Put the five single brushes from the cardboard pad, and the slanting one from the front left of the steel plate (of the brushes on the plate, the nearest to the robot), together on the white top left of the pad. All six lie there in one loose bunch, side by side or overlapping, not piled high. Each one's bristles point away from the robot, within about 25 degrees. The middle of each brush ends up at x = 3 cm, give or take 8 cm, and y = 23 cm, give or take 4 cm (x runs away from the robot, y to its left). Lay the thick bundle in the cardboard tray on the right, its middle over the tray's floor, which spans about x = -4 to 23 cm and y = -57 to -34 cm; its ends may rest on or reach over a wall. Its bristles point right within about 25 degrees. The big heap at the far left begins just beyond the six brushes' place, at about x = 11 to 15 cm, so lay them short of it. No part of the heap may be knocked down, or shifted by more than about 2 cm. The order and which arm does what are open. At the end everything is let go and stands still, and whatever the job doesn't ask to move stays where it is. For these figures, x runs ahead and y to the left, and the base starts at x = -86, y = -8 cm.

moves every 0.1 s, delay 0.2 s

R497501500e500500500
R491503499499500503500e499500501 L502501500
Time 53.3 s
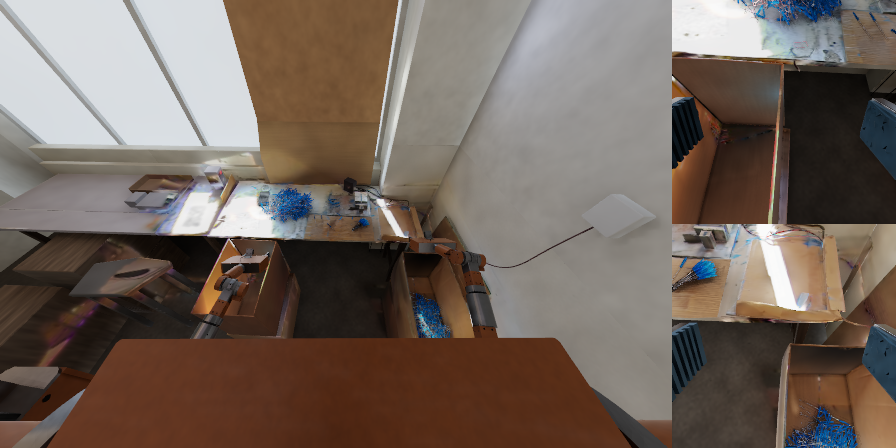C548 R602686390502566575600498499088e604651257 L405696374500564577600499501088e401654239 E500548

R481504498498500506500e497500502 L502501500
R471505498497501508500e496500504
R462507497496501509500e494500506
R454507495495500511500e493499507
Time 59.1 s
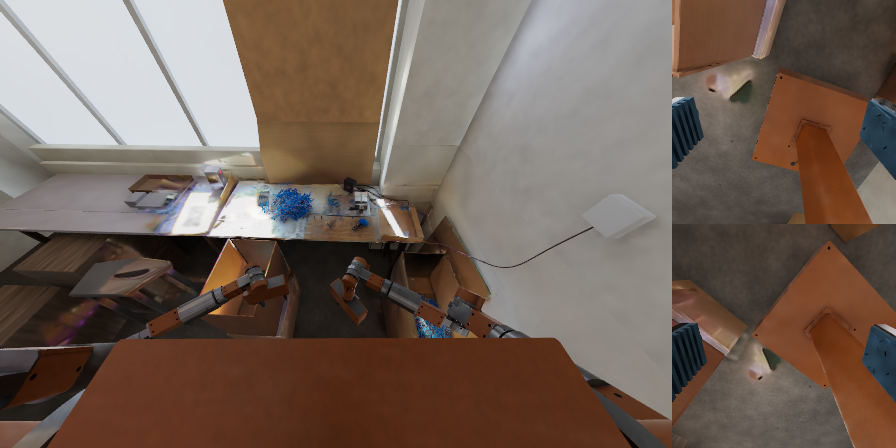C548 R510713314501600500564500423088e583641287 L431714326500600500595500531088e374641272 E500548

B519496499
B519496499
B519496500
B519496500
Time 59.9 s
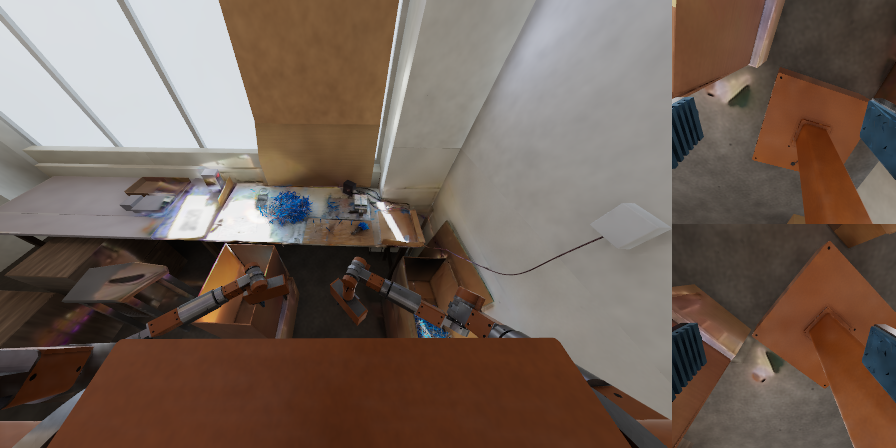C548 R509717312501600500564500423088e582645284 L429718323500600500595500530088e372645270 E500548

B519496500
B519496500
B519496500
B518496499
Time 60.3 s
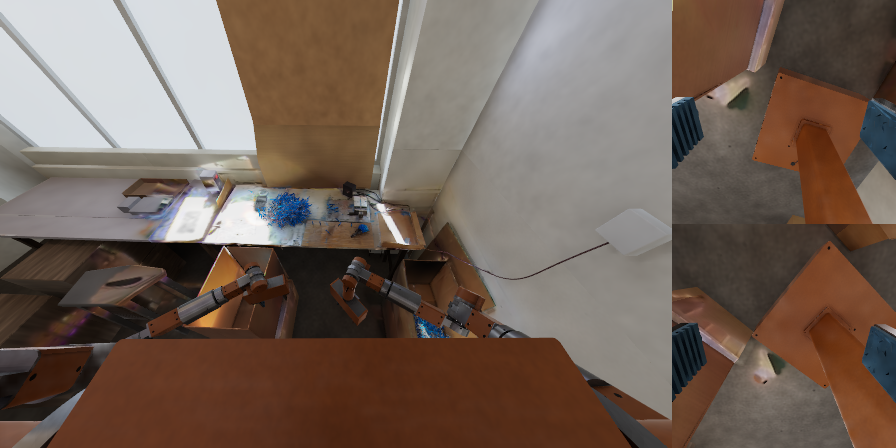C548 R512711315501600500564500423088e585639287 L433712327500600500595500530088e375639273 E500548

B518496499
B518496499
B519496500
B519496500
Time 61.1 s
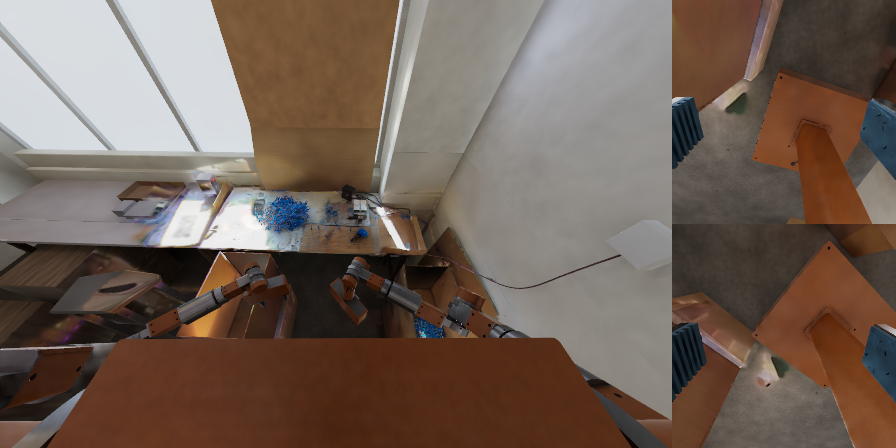C549 R511714313501600500565500424088e584642286 L431715325500600500595500531088e374642271 E500548

B519497499
B519497499
B519496500
B519496500
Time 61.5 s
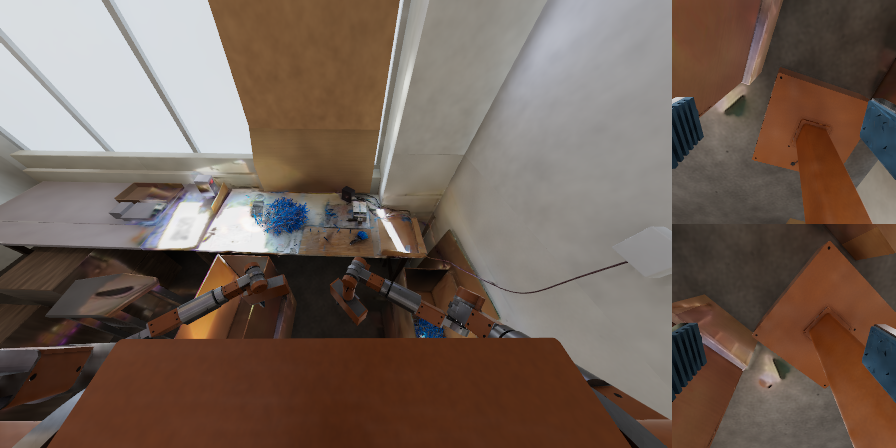C549 R512712312501600500564500423088e585639284 L433712324500600500595500530088e375639271 E500548

B519496499
B518496499
B518496500
B518496500
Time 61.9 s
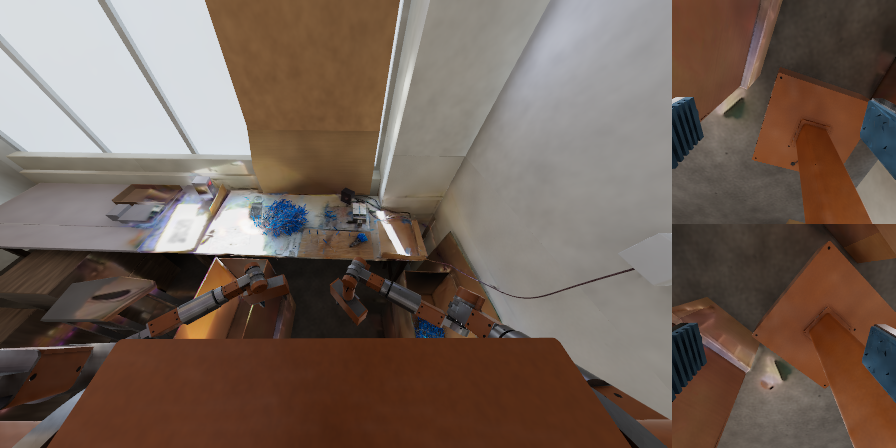C548 R509715313501600500565500424088e582643286 L429715324500600500595500531088e372642271 E500548

B519496499
B519496499
B519496500
B519496500
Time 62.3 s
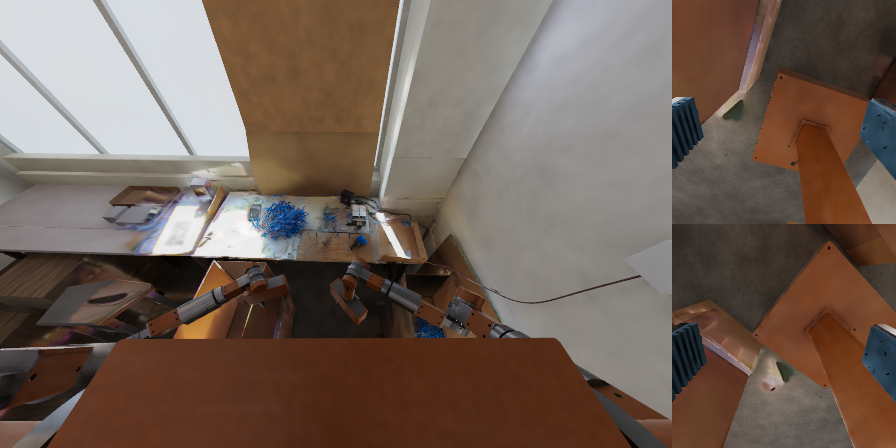C548 R510712313501600500563500423088e583640285 L431712326500600500596500529088e373639273 E500548

B519496499
B519496499
B519496499
B519496500
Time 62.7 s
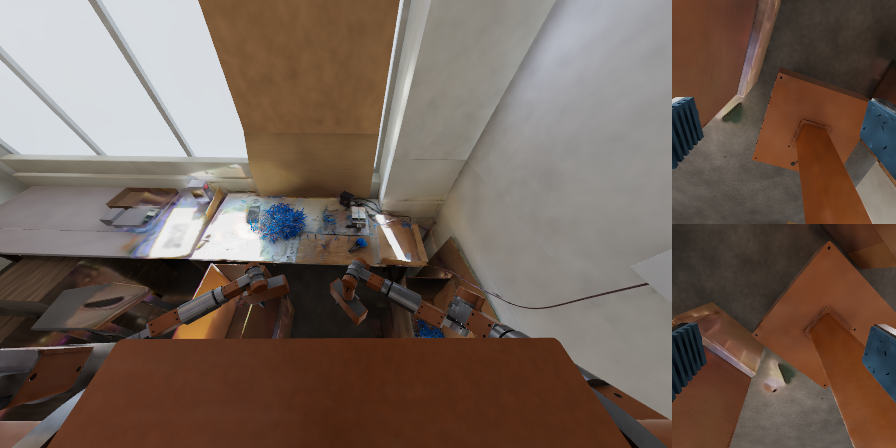C548 R513713315501600500564500424088e586641288 L434713326500600500595500531088e377640273 E500548

B519496500
B519496500
B519496499
B518496499
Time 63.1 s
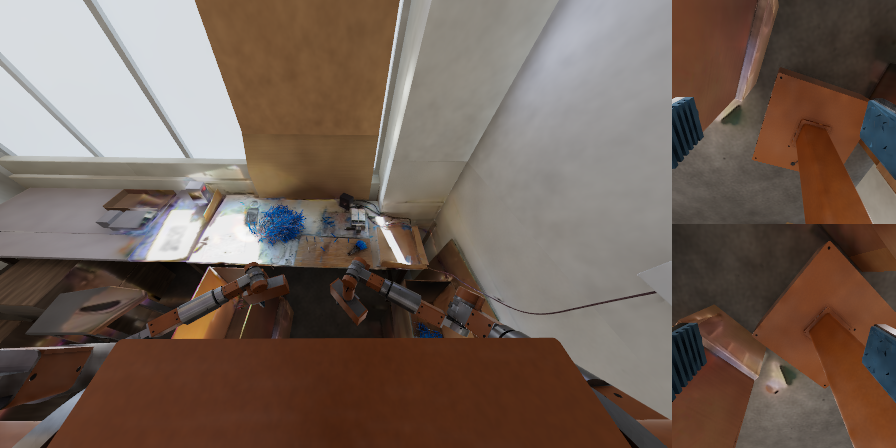C548 R512712315501600500565500424088e585639289 L432712326500600500595500532088e376639271 E500548

B518497499
B518497500
B519497500
B519496500
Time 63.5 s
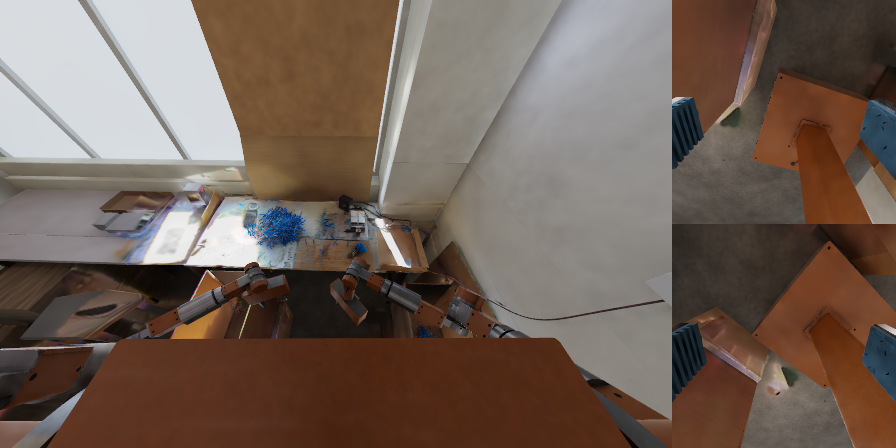C548 R512716317501600500564500423088e585644290 L432717329500600500595500531088e375644275 E500548

B519496499
B519496499
B519496499
B519496500
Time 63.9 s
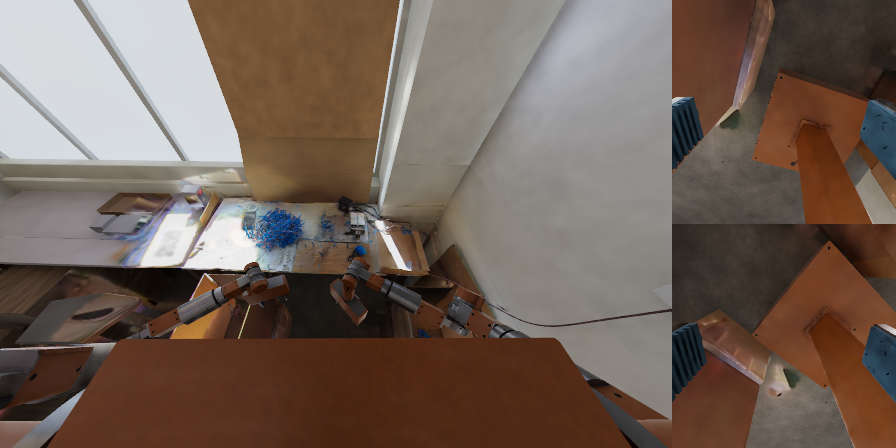C548 R508712314501600500564500423088e581640286 L429712326500600500596500530088e371639273 E500548

B519496500
B519496499
B519496499
B519496500
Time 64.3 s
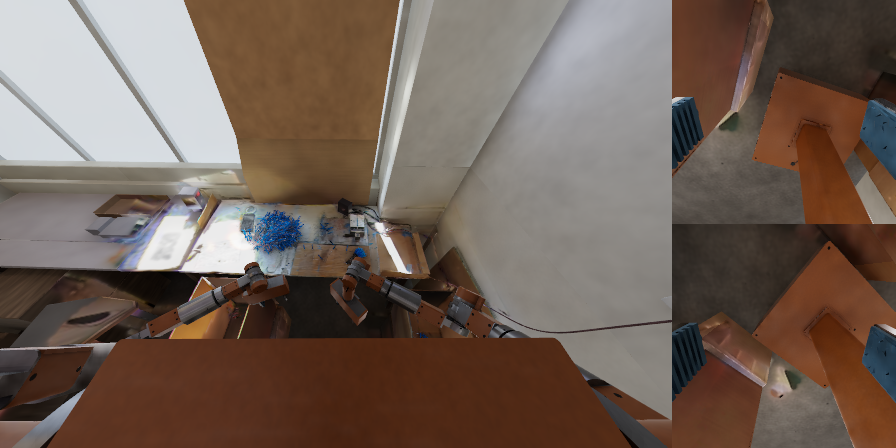C548 R511710309501600500563500423088e584638281 L432710322500600500596500530088e374637269 E500548

B519496500
B519496499
B519496499
B519496500
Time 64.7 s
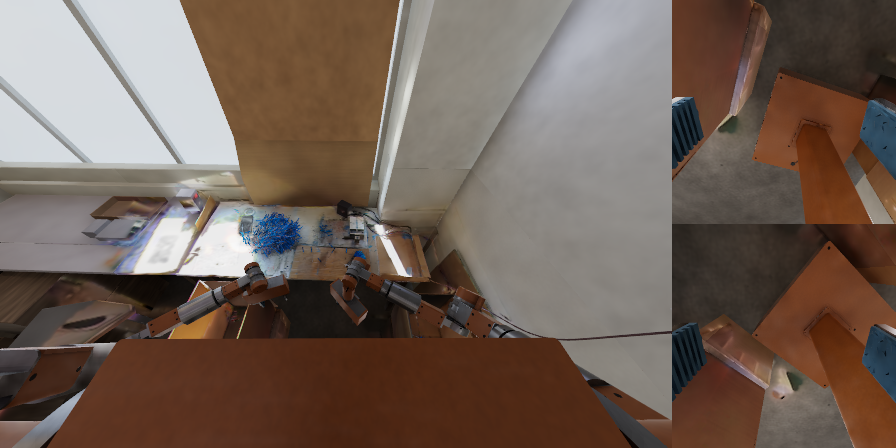C548 R513716318501600500565500424088e586644291 L433717329500600500595500531088e376644275 E500548

B518496500
B518496499
B518496499
B519496499
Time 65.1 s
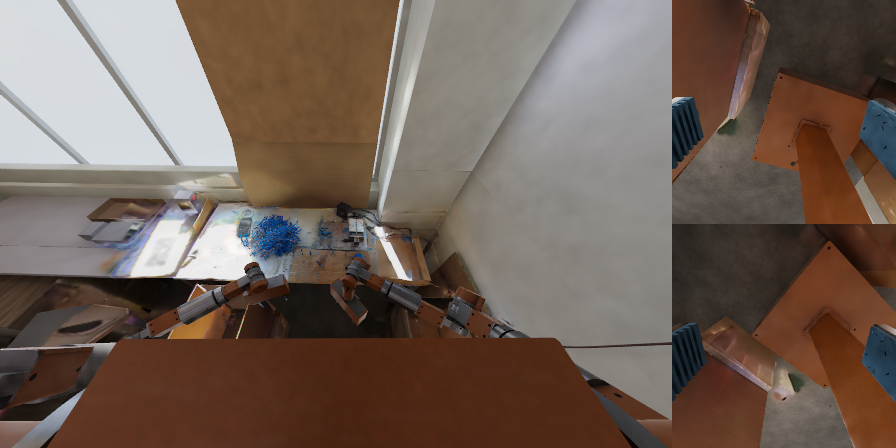C548 R510712313501600500564500423088e583640286 L430713324500600500595500531088e373640271 E500548

B519496500
B519496500
B519496499
B519496499
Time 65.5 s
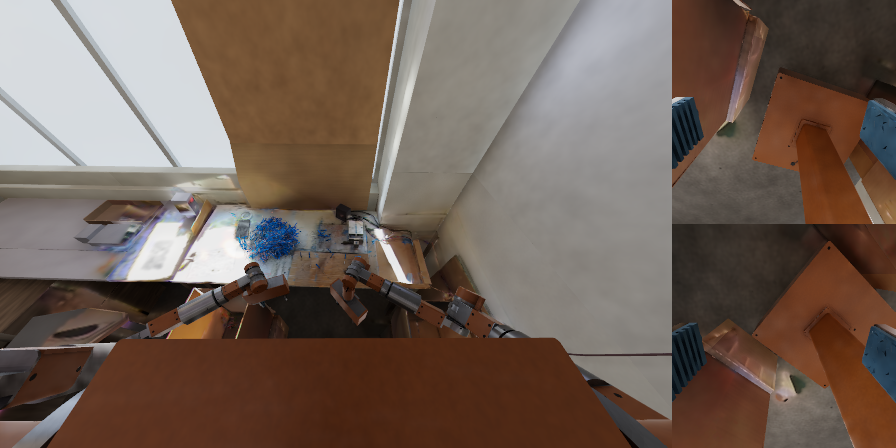C548 R510712315501600500564500424088e583640288 L431713326500600500595500531088e374640273 E500548

B519496499
B519496500
B519496500
B519497500
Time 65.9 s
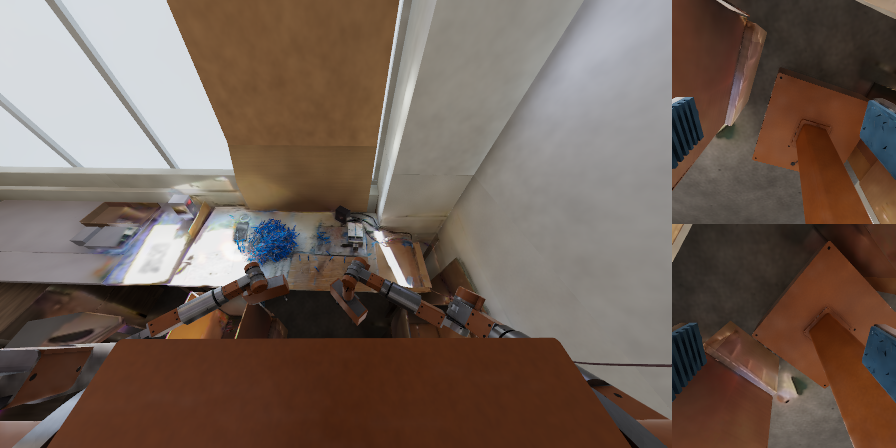C548 R510718315501600500564500423088e583646287 L431718328500600500595500530088e373645275 E500548

B519497499
B519496499
B518496499
B518496500
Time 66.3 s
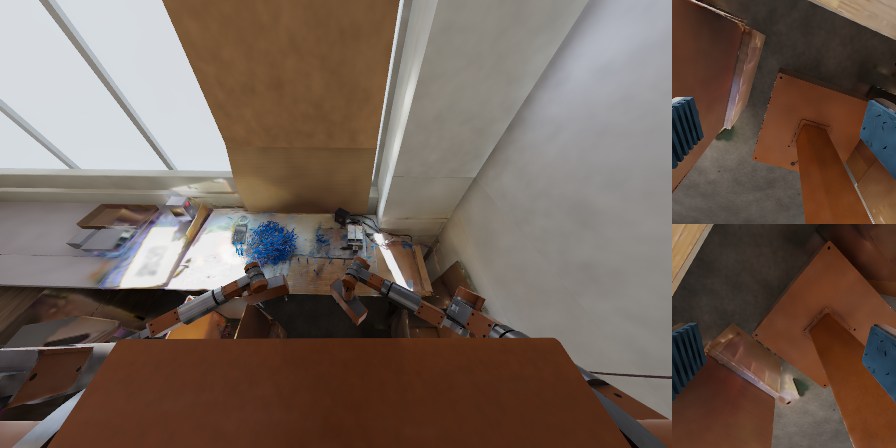C549 R511715310501600500565500424088e584643283 L431716321500600500595500531088e374642267 E500548

B518496500
B519496499
B519496499
B519496500
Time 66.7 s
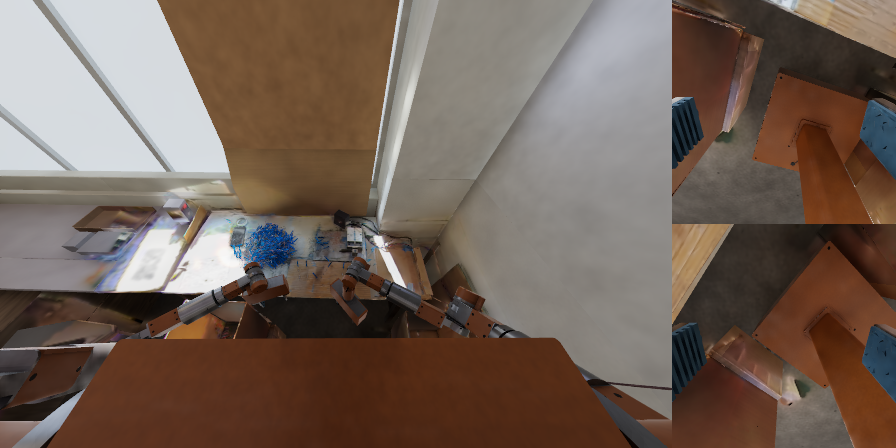C548 R509710311501600500564500423088e582638283 L430711323500600500595500530088e372638270 E500548

B519496500
B519496500
B519496499
B519496499
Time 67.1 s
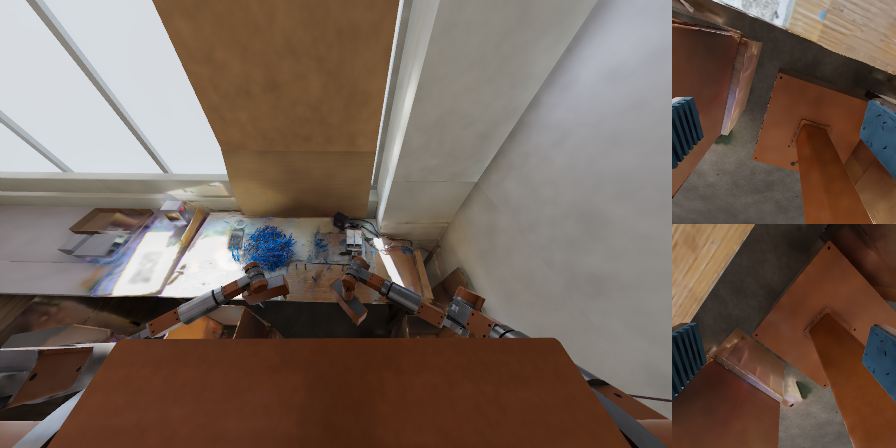C549 R511713313501600500564500423088e584641285 L431714324500600500595500531088e374641270 E500548

B519496499
B519496500
B519496500
B519496499
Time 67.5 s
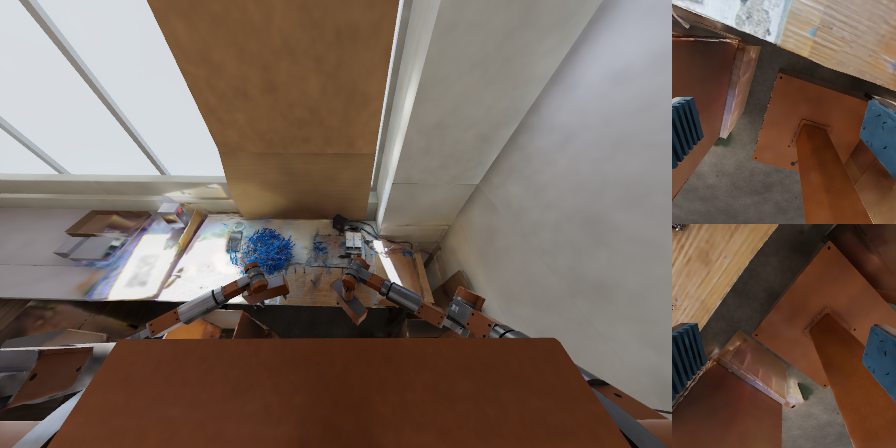C548 R512709310501600500565500424088e585636283 L432709321500600500595500531088e375636267 E500548

B518497499
B518497500
B518496500
B519496499
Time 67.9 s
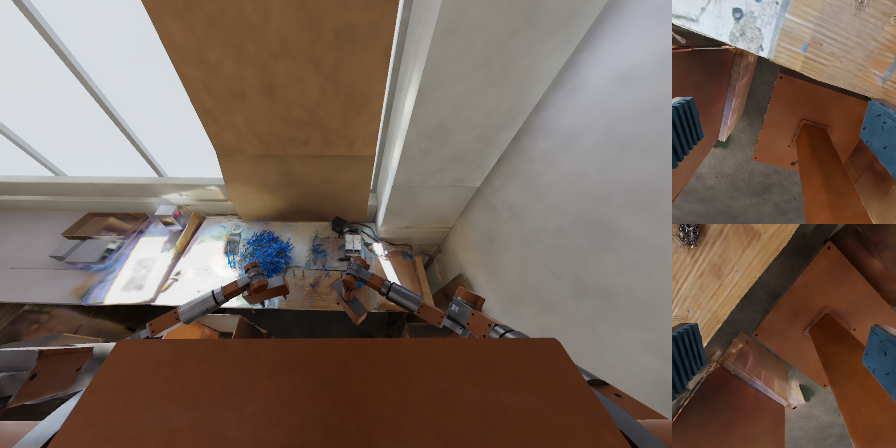C548 R513710317501600500564500423088e586638289 L433711328500600500595500530088e376638275 E500548

B519496499
B519496499
B519496500
B519496500
